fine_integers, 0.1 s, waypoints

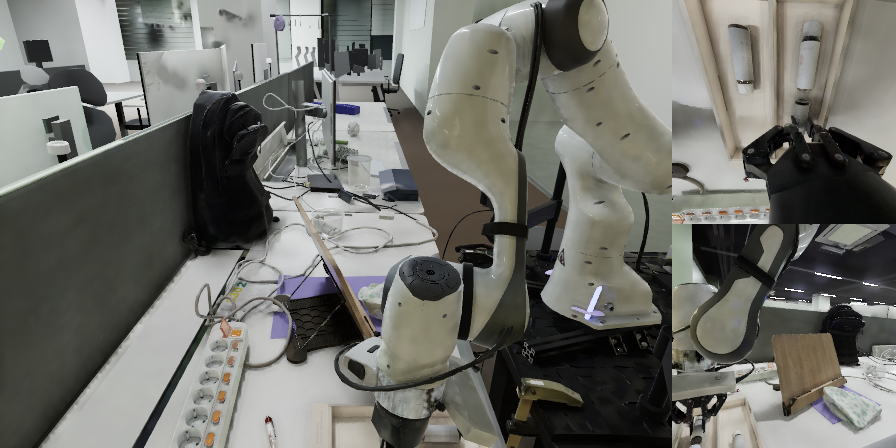R 432 385 21, 9 1 -100, -6 100 0, 22. Camera 488 801 604, 4 -92 -40, -100 -5 0
43202,38499,2146,-858,30539,82,2208

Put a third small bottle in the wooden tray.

43211,38299,2546,-834,30606,31,3586
